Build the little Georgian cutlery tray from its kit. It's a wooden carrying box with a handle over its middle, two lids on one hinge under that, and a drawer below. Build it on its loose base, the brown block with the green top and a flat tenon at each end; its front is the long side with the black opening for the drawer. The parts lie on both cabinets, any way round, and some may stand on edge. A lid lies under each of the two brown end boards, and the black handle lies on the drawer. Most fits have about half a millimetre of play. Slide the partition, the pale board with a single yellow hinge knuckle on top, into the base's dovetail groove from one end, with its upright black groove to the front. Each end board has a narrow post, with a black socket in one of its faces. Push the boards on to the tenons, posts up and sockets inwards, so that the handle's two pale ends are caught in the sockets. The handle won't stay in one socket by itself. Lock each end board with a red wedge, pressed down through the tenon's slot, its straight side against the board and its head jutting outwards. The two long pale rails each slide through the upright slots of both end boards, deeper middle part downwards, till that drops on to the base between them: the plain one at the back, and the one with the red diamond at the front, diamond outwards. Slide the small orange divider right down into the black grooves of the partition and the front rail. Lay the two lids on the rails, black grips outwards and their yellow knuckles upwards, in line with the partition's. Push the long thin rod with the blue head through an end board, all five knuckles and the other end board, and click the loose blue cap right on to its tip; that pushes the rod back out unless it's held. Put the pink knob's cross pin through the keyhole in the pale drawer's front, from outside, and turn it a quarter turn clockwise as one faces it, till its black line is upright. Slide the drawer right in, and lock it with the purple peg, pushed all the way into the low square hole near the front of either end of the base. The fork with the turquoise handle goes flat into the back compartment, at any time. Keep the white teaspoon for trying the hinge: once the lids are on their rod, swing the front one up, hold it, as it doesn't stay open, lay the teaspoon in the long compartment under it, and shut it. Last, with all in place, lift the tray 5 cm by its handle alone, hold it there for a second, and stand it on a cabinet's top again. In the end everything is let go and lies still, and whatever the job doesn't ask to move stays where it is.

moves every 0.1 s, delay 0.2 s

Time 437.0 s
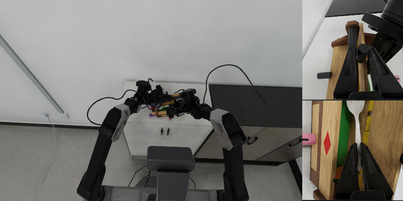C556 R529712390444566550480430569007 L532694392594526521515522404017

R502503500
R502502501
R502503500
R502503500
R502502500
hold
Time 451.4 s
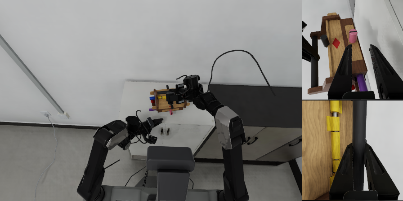C556 R528687397443558558491425566016 L518710364587517546482598497025

hold
hold
hold
hold
hold
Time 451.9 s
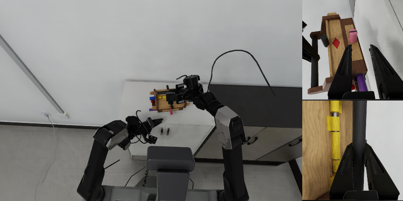C556 R528687397443558558491425566016 L518710364587517546482598497025

hold
hold
hold
hold
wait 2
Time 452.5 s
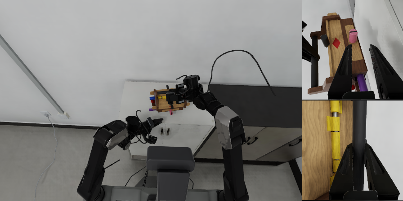C556 R528687397443558558491425566016 L518710364587517546482598497025

hold
hold
hold
hold
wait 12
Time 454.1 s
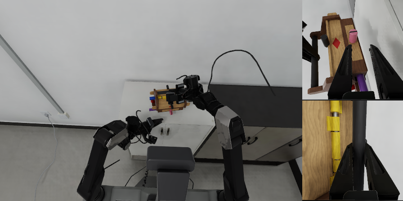C556 R528687397443558558491425566016 L518710364587517546482598497025

hold
hold
hold
hold
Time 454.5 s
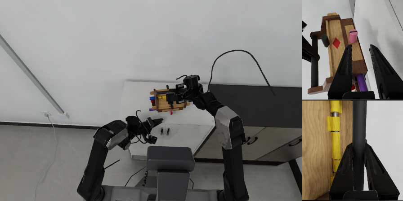C556 R528687397443558558491425566016 L518710364587517546482598497025

hold
hold
hold
hold
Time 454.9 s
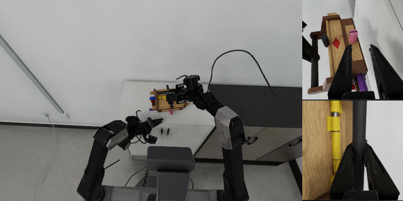C556 R528687397443558558491425566016 L518710364587517546482598497025

hold
R501512500
R502523501
R503530499
R503528498
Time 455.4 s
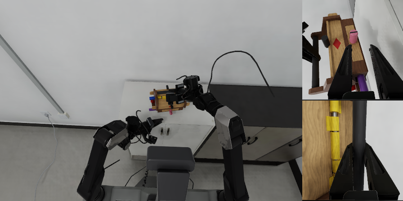C556 R527688398443557559491424565016 L518710364587517546482598497025

R502517500
R502513500
R502511500
R502512500
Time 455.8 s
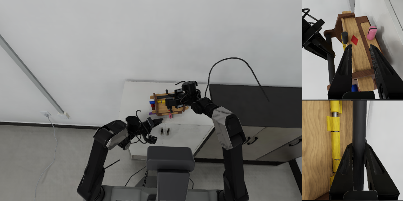C556 R527697397443558558491425566016 L518710364587517546482598497025

R502509500
R502508501
R502508501
R502508500
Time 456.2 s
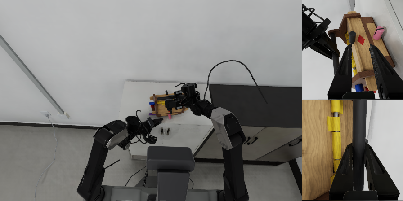C556 R527700397443558558491425565016 L518710364587517546482598497025

R502509500
R502509500
R502508500
R502508499
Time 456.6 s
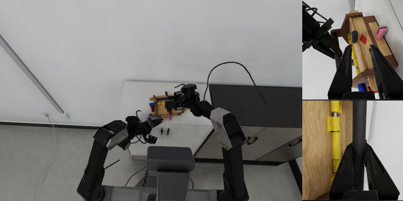C556 R527702397443557558491425565016 L518710364587517546482598497025

R503508499
R503508499
R503508499
R503508499
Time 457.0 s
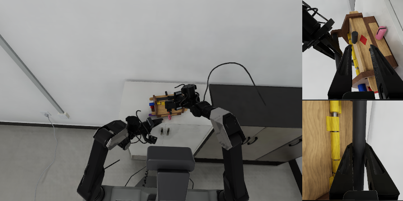C556 R527702397442556559491424564016 L518710364587517546482598497025

R502508499
R502507499
R502507499
R501508499
R500509499499500499490
R500508499499500499522
R500508499499500499522
R500509499498500498518
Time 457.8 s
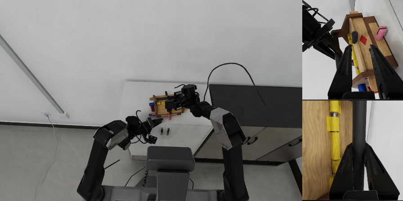C556 R527702397442555560491423563018 L518710364587517546482598497025

R501514497496500497500
R501516497496500497500
R501516497496500497500
R501513498497500498500
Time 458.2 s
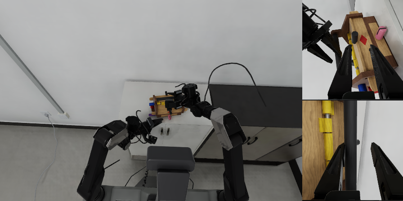C556 R527699398441553561492421561037 L518710364587517546482598497025

R507503492
R513492486
R518481483
R520472483
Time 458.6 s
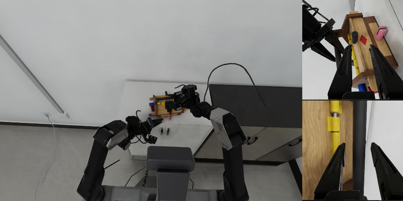C556 R528702396442556559491423564037 L518710364587517546482598497025

R523468480
R525466477
R517475485
R508486494
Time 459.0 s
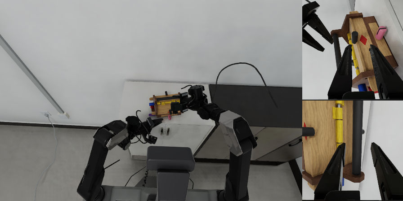C556 R534694389442557559490424564037 L518710364587517546482598497025

R503497498
R502502499
hold
hold
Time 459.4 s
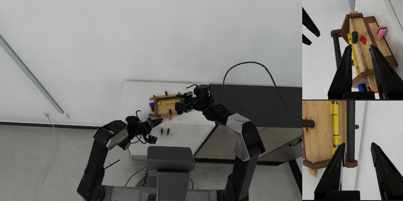C556 R537689386442555560491423563037 L518710364587517546482598497025

hold
hold
hold
hold
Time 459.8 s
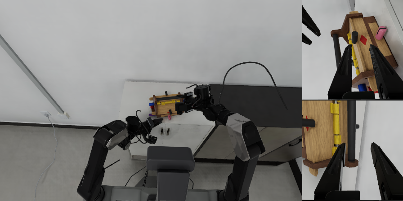C556 R538689386442555560491423563037 L518710364587517546482598497025

hold
hold
hold
hold
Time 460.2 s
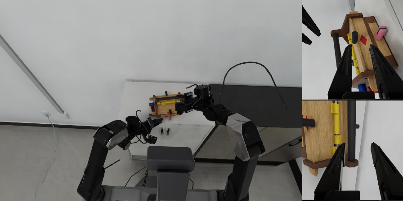C556 R538689386442555560491423563037 L518710364587517546482598497025

hold
hold
hold
hold
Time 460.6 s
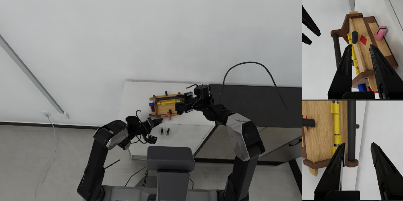C556 R538689386442555560491423563037 L518710364587517546482598497025

done
